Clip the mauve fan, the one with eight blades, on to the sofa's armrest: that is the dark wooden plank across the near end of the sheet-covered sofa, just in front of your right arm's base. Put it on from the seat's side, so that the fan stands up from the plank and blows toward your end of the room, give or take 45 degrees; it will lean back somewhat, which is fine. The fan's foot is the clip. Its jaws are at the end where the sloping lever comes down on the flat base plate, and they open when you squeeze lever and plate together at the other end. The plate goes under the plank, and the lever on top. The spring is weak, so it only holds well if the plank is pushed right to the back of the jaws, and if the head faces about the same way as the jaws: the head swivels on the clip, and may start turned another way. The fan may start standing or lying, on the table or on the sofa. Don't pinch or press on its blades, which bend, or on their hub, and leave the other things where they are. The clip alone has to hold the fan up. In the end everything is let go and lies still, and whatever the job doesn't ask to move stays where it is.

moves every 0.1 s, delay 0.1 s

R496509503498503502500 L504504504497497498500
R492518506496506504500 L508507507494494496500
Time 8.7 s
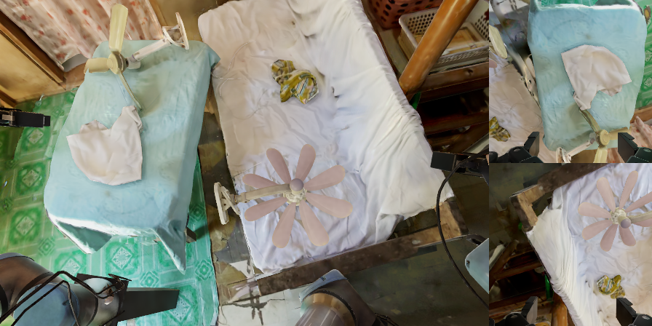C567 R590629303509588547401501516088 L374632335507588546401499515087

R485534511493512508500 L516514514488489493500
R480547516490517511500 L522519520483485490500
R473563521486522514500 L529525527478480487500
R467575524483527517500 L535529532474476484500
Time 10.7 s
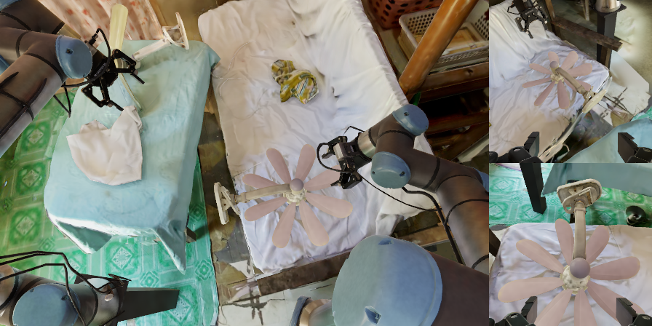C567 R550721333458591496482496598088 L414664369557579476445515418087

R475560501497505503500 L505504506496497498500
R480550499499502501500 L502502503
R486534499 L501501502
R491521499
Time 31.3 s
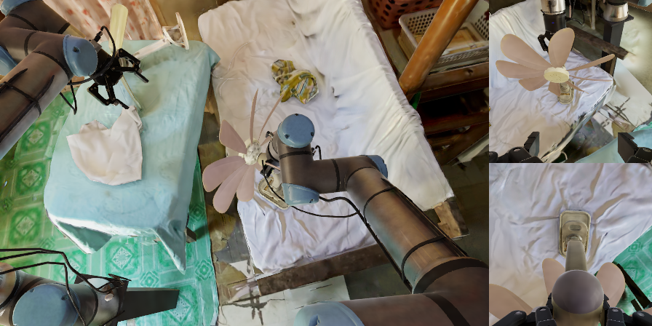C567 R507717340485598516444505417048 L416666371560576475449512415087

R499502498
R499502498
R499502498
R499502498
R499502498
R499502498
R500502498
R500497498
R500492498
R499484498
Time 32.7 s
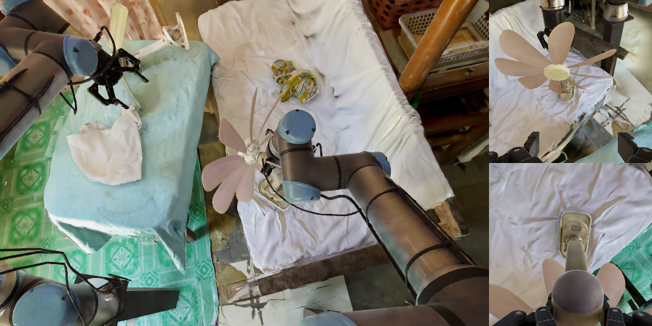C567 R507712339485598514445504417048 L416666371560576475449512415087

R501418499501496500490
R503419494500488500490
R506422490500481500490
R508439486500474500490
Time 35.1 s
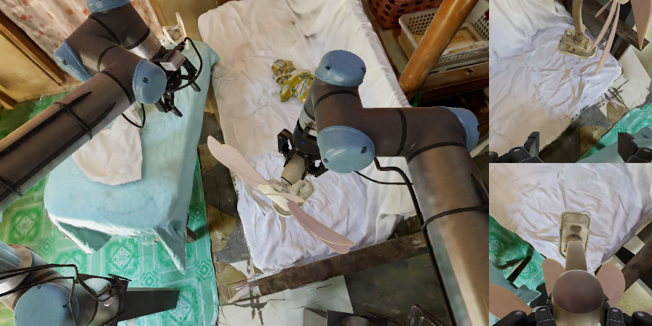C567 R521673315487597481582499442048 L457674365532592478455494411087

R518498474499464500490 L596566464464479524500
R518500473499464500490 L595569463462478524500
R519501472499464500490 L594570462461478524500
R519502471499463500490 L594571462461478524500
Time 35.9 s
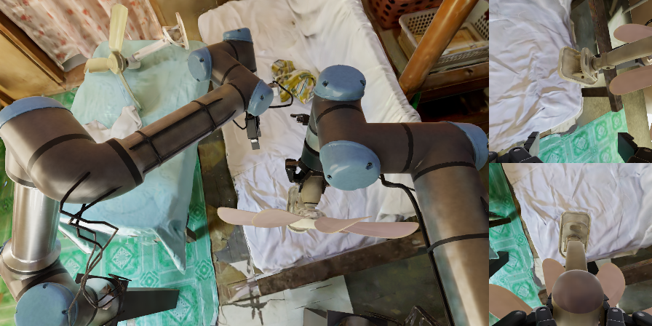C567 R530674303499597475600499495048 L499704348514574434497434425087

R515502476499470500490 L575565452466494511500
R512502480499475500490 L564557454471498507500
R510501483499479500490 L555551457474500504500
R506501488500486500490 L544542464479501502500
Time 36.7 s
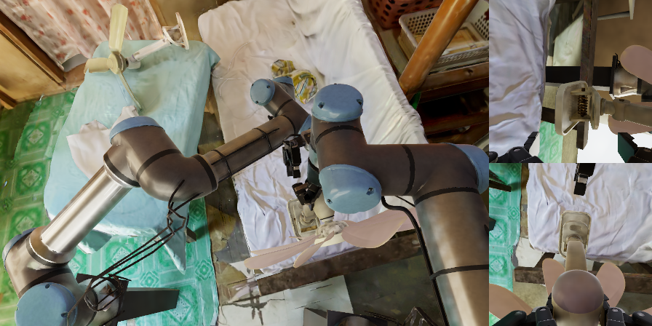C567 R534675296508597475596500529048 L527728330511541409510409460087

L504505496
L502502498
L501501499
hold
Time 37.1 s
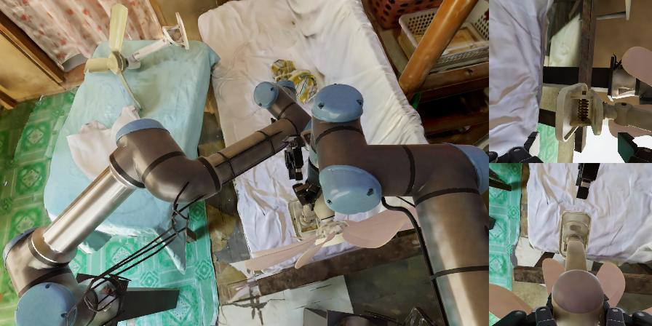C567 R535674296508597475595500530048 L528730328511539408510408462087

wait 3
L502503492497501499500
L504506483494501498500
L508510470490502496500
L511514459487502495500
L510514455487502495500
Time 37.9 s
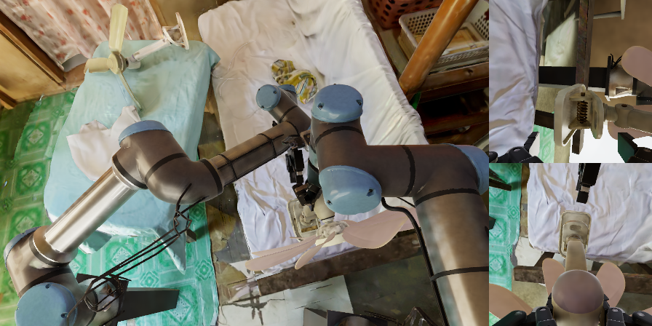C567 R535674295508597475595500530048 L529731325510535407508406466087

L509514453488501496500
L507511459490501497500
L505509465493500498500
L504507472495500499500
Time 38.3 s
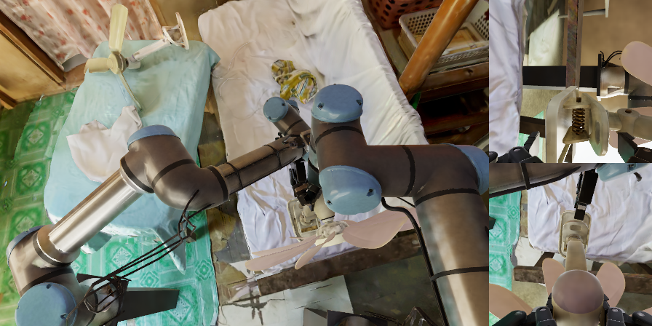C567 R535674295508597475595500530048 L531734314510525404504403476087

L503505477496500499500
L502500485
L501496492
L501494497499500500491
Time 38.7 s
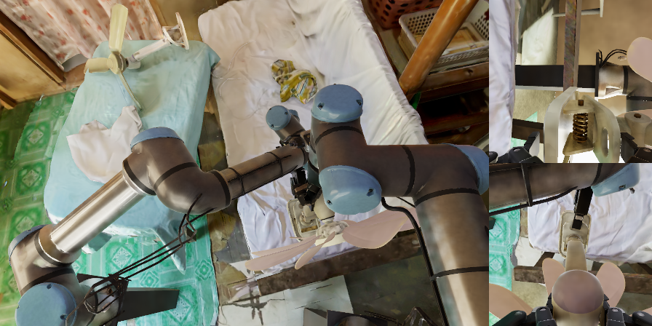C567 R534674295508597475595500530048 L532736308510521403504402480087

L500493500500500500491
L500492502503500501482
L500491504506500501482
L499491505511500502479
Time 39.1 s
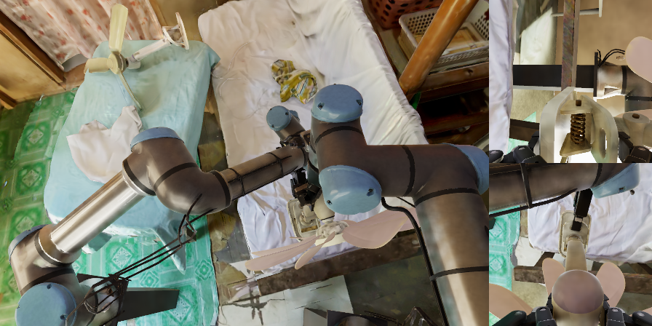C567 R534674295508597475595500530048 L532735308510521403504402479078

L499491506514500503482
L500490507517500504479
L500491507519499504482
L500492505516499503460
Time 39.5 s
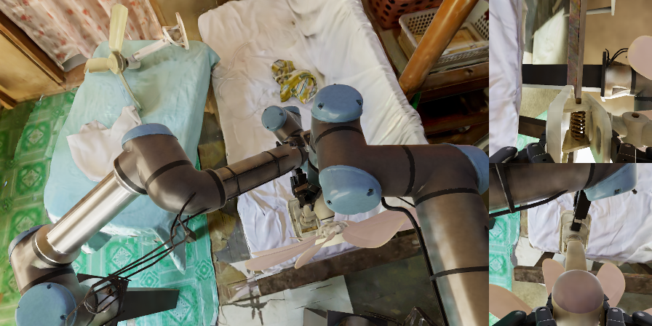C567 R534674295508597475595500530048 L532734309509533406507406468061

L500493504513499503460
L500495503508500501460
L500497502505500501460
L500497501503500500460
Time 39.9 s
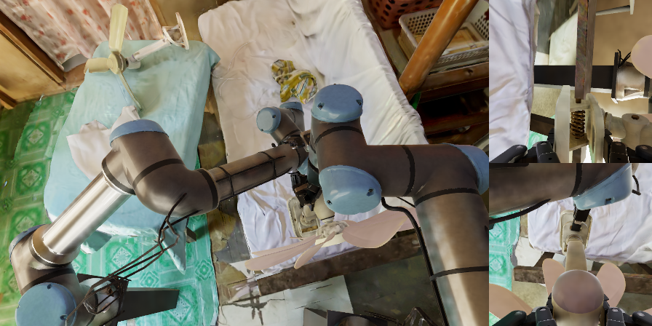C567 R534674296508597475595500530048 L532733310509542410509409459049

L500498501502500500460
L500498500501500500460
L500499500500500500460
hold
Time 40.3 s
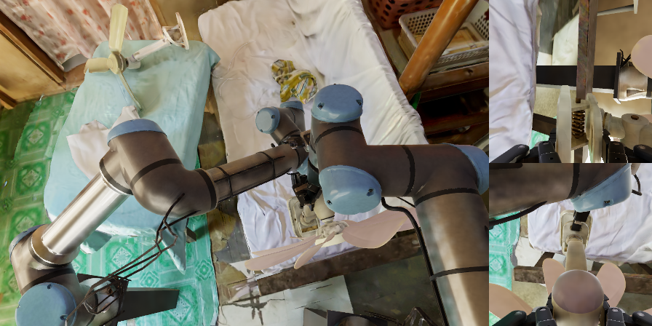C567 R534674296508597475595500530048 L532733310509544410509410457047

hold
hold
L500498499
L501496499
L501497499
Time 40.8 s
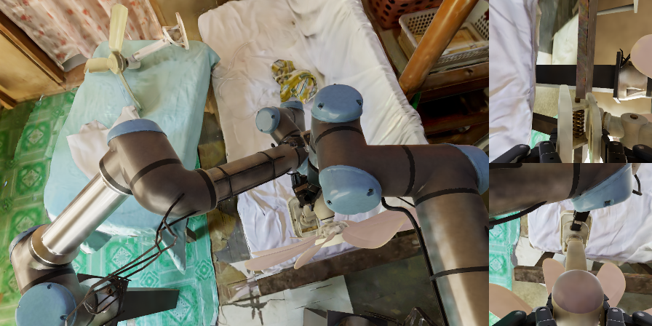C567 R534674295508597475595500530048 L531732310509543410509410457046

L501497499
R500500500500500500540 L501497499
R500500500500500500540 L501498499
R500500500500500500540 L501498499
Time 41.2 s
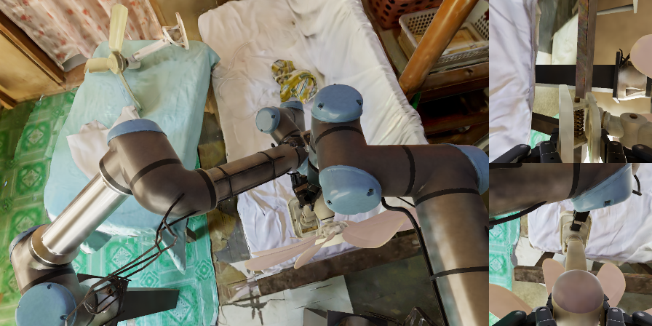C567 R534674295508597475595500530048 L531732310509543410509410458045

R500500500500500500540 L501498499
R500500500500500500537 L501498500
R500500500500500500522
R500500500500500500508
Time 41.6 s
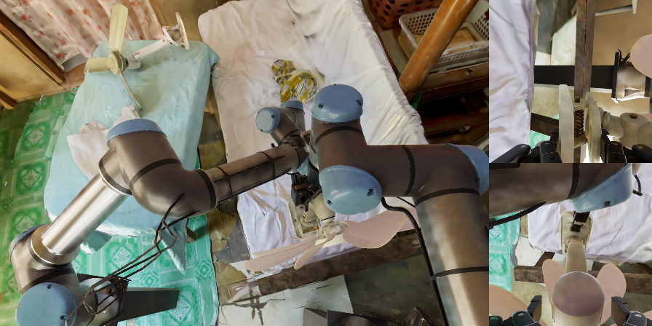C567 R534674295508597475595500530084 L532732310509543410509410458045

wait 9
R499491503
R498482505
R497465509
R496451513
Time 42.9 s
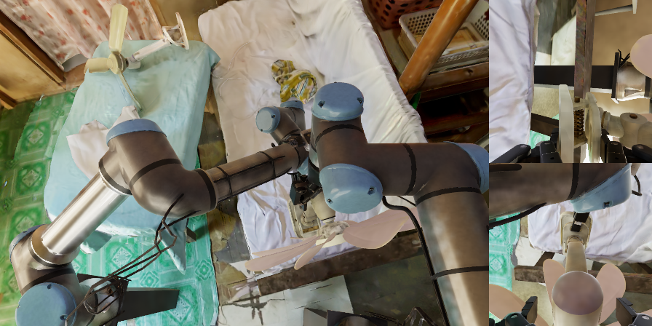C567 R534672296508597475595500530087 L532731310509543410509410457045

R507439520500500502500
R520431527500501504500
R544439533499502508500 L501506497496500499490
R565450537499504512500 L502511495492500498490
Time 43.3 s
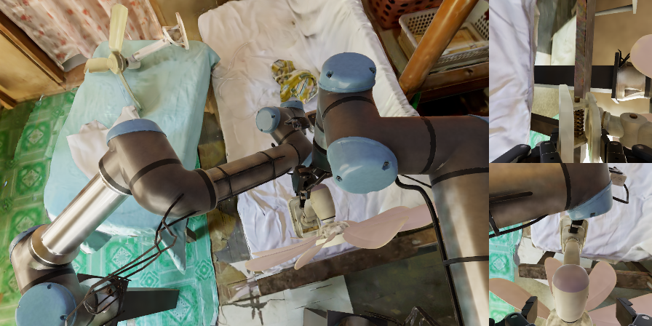C567 R537657301506597475595502530087 L532732310509543410509410458045

R582462539498504514500 L504518492487500496490
R592470540498505516500 L505523490484499494490
R596475540498505516500 L506527488481499493490
R598478539498505516500 L506529488480499493490
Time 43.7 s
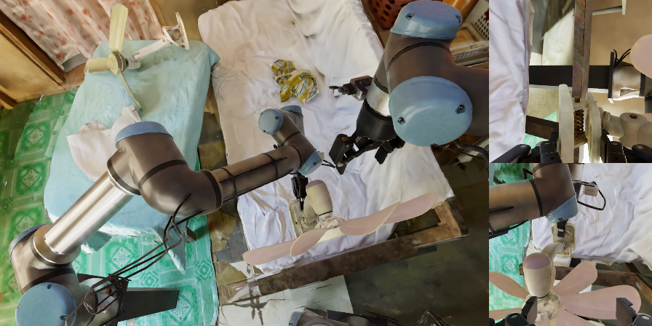C567 R554649309495596474596512527087 L532735308510534407506406466045

R593480537499505515500 L506530487479499493490
R587482534499504514500 L506530487479499493490
R576485530499504512500 L506527489481499494490
R567487526499503511500 L505524490483499494490
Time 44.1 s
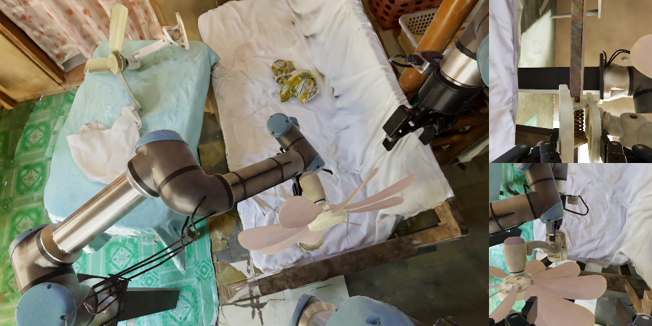C567 R576644318482595473594524522087 L534743305512517402501401483045

R555489521499503509500 L504517492488499496490
R545491518499502508500 L503511494492499497490
R531494512500501505500 L501506496496500499490
R519496508500501503500 L501503498
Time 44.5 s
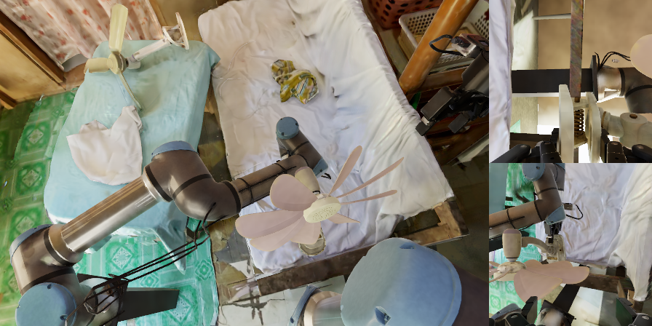C567 R591641324473592473592533520087 L535747303513505401497400495045

R511498505
R505499503
R503500502
hold
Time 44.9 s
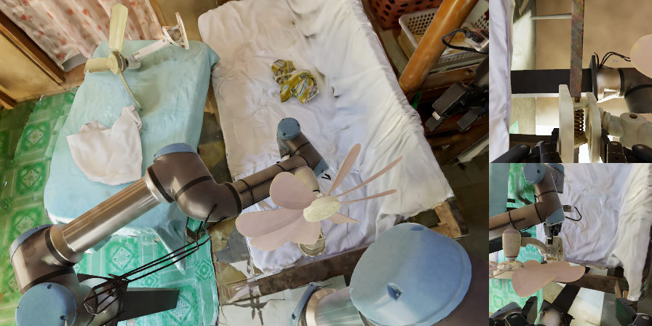C567 R594640325472592473592534519087 L535748303513504401498400495045

hold
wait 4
L498502498498499499490
L496504497496499498490
L497504494496499498490
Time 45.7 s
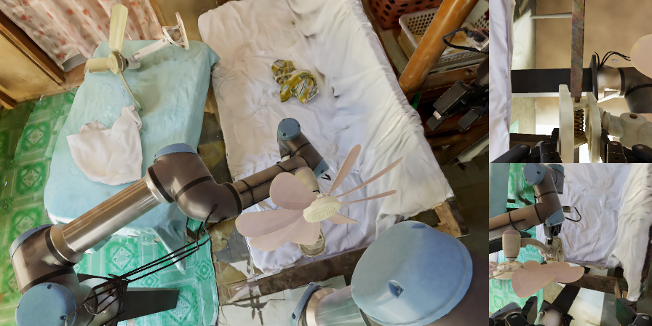C567 R594640325472592473592534519087 L535748303513504401497400496045

L498504492497500499490
L500502491
L502500490
L503499487
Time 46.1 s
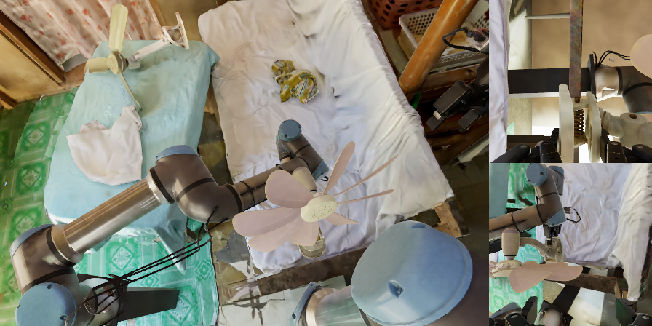C567 R594640325472592473592534519087 L534749301513501401496400498045

L504497486
L505495484
L505495482
L506494481
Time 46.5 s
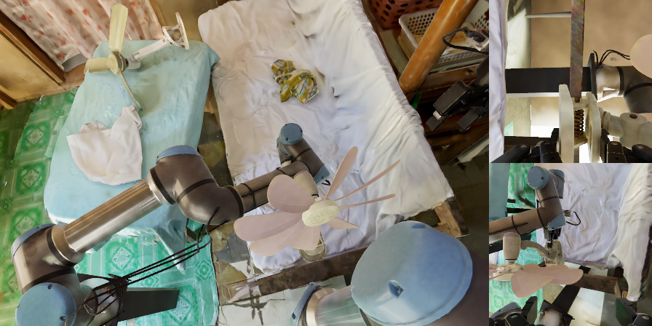C567 R594640325472592473592534519087 L535749298513501401497400499045

L506494480
L507495478
L507497476
L507498476
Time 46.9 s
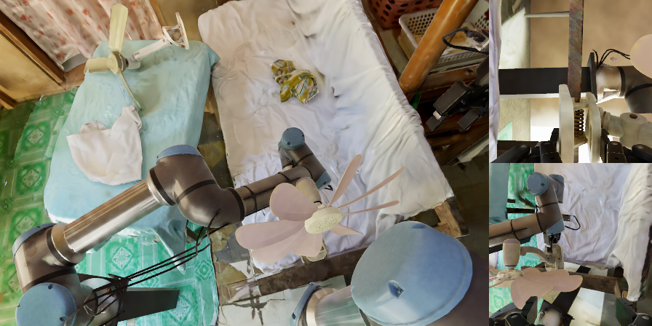C567 R594640325472592473592534519087 L536748293513501401497400499045

L507499475
L507499477
L506499479
L506499483
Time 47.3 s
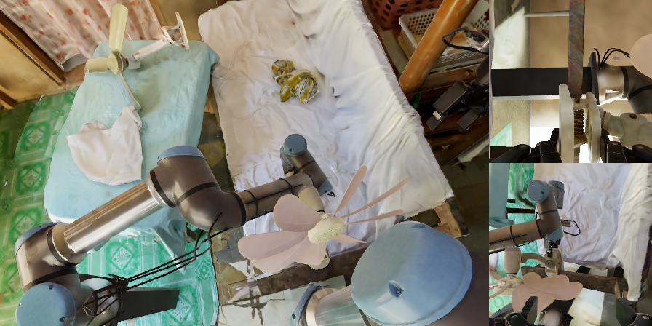C567 R594640325472592473592534519087 L537748286513501401497400499045

L505499486
L504499490
L503498494
L502498496
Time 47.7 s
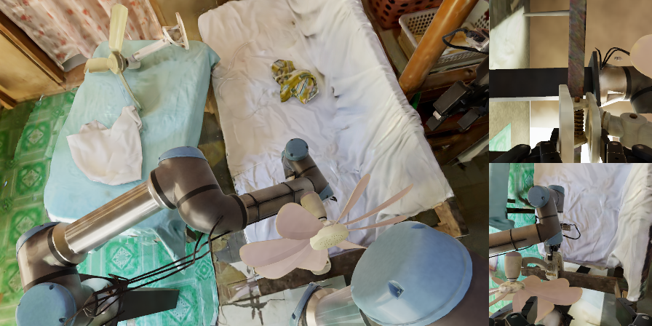C567 R594640325472592473592534519087 L538748284513501401496400499045

L502498496
L502498497
L502498497
L502498497
L502498497
L502498497
L502498497
L502498497
L502498497
L502498497
L501500498
L500502499
L500502499500500500514
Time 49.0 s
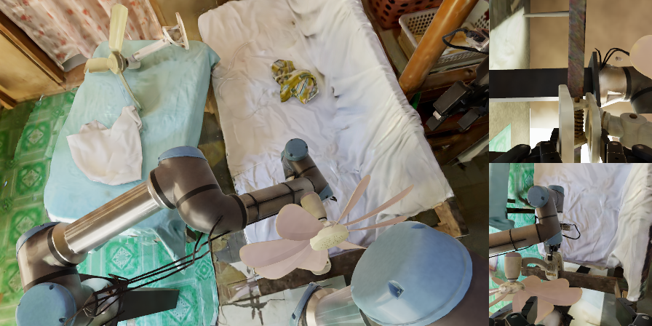C567 R594640325472592473592534519087 L538748284513501401496400499045

L500502499500500500506
L500502499500500500506
L500502499500500500506
L500501499500500500505
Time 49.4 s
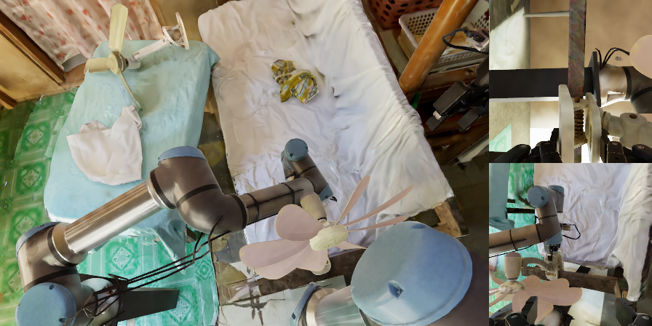C567 R594640325472592473592534519087 L538748283513501401496400499050

hold
hold
hold
hold
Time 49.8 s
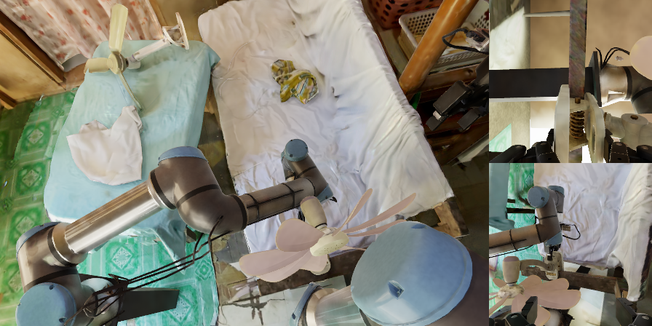C567 R594640325472592473592534519087 L538749283513501401496400499051

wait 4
L500501500500500500507
L500502500500500500507
L500502500500500500513
L500503500500500500513
L500503500500500500514
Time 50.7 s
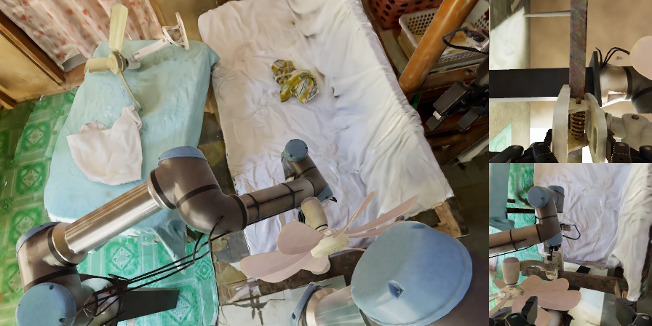C567 R594640325472592473592534519087 L538749283513501401496400499057

L500502500500500500512
L500502500500500500508
L500502500500500500506
hold
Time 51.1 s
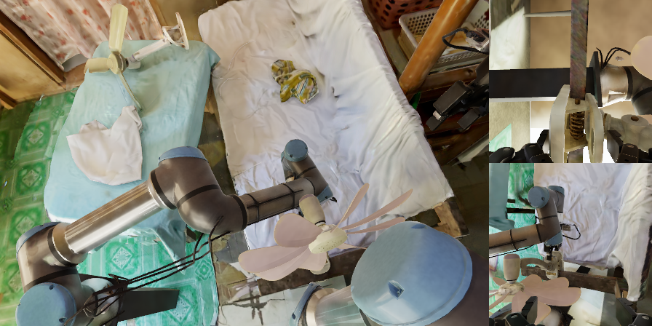C567 R594640325472592473592534519087 L538749283513501401496400499070

hold
hold
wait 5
L500499500500500500506
L500499500500500500506
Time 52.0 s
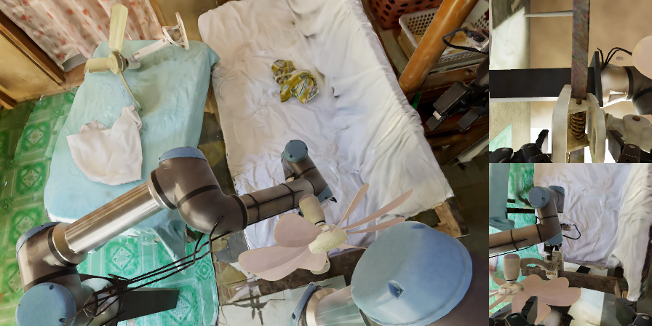C567 R594640325472592473592534519087 L538750283513501401496400499070

L500499500500500500506
L500499500500500500506
hold
hold
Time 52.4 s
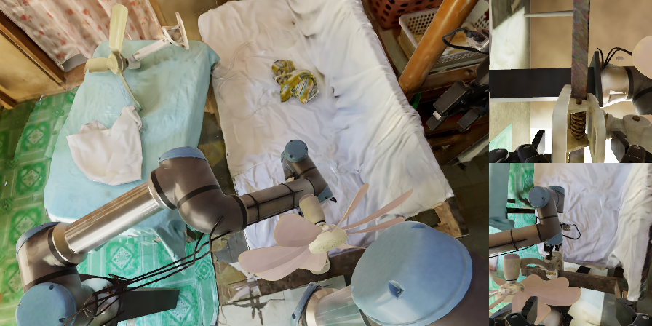C567 R594640325472592473592534519087 L538750283513501401496400499076

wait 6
L498500509
L495500518
L491498534502500500500
L487498546503500501500
L486495552507500502508
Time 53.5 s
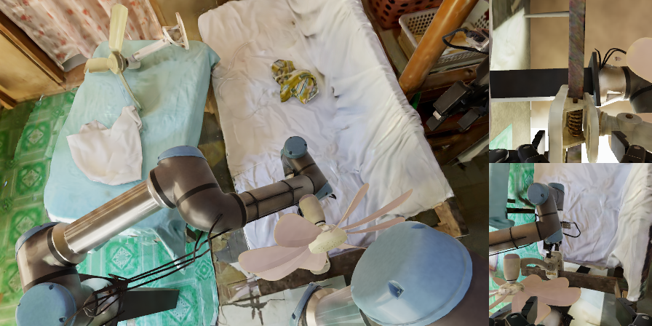C567 R594640325472592473592534519087 L537748287513501401496400498076

L485491554510500503508
L487490548511499503512
L489487542511499503512
L492491529508499503506
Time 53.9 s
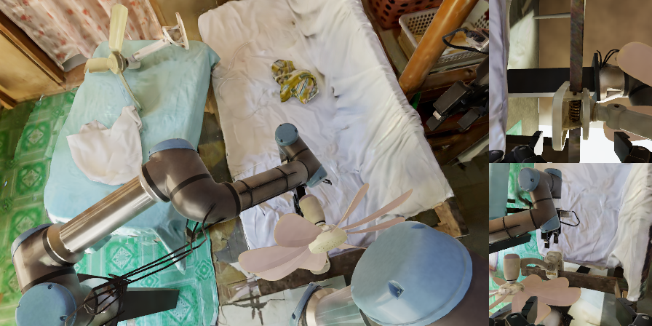C567 R594640325472592473592534519087 L534747299513508401498400491082

L495494518506500502500
L497497510503500501500
L498499505
L499500503
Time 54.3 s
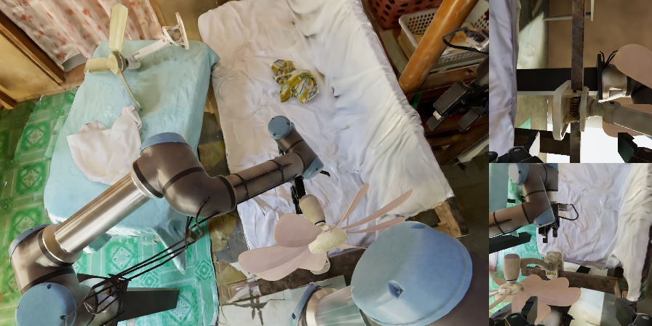C567 R594640325472592473592534519087 L533745305513514402500401486087

hold
hold
hold
hold
